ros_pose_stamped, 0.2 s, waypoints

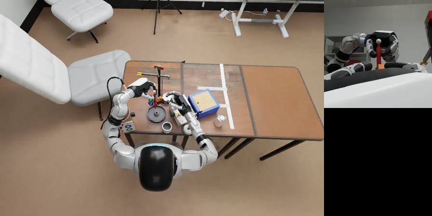R 368 -34 207, -4 85 52, 100 5 -1, 21, tips -19 118 168, -20 150 172, -20 111 95, -39 113 88, -57 125 83. L 366 33 242, -18 -74 -64, 96 -26 4, 11, tips 5 123 166, 5 146 168, 13 112 98, 34 115 95, 53 125 92. Camera -173 -20 1067, 49 1 -87, 4 -100 0
right_pose: {position: {x: 0.3681, y: -0.0340, z: 0.2074}, orientation: {x: -0.339, y: -0.352, z: -0.598, w: 0.635}}
right_gripper: {position: 0.0211}
right_thumb: {thumb_x: -0.0193, thumb_y: 0.1179, thumb_z: 0.1679}
right_index: {index_x: -0.0204, index_y: 0.1500, index_z: 0.1721}
right_middle: {middle_x: -0.0199, middle_y: 0.1113, middle_z: 0.0945}
right_ring: {ring_x: -0.0395, ring_y: 0.1135, ring_z: 0.0884}
right_little: {little_x: -0.0574, little_y: 0.1249, little_z: 0.0835}
left_pose: {position: {x: 0.3657, y: 0.0334, z: 0.2418}, orientation: {x: 0.726, y: 0.543, z: -0.325, w: 0.270}}
left_gripper: {position: 0.0111}
left_thumb: {thumb_x: 0.0051, thumb_y: 0.1232, thumb_z: 0.1659}
left_index: {index_x: 0.0047, index_y: 0.1459, index_z: 0.1683}
left_middle: {middle_x: 0.0134, middle_y: 0.1122, middle_z: 0.0976}
left_ring: {ring_x: 0.0337, ring_y: 0.1145, ring_z: 0.0948}
left_little: {little_x: 0.0530, little_y: 0.1246, little_z: 0.0920}

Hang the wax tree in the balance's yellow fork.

right_pose: {position: {x: 0.3631, y: -0.0560, z: 0.2127}, orientation: {x: -0.333, y: -0.362, z: -0.602, w: 0.629}}
right_gripper: {position: 0.0295}
right_thumb: {thumb_x: -0.0193, thumb_y: 0.1182, thumb_z: 0.1678}
right_index: {index_x: -0.0204, index_y: 0.1497, index_z: 0.1720}
right_little: {little_x: -0.0574, little_y: 0.1250, little_z: 0.0833}
left_pose: {position: {x: 0.3850, y: 0.0664, z: 0.2329}, orientation: {x: 0.703, y: 0.573, z: -0.309, w: 0.287}}
left_gripper: {position: 0.0010}
left_thumb: {thumb_x: 0.0051, thumb_y: 0.1230, thumb_z: 0.1660}
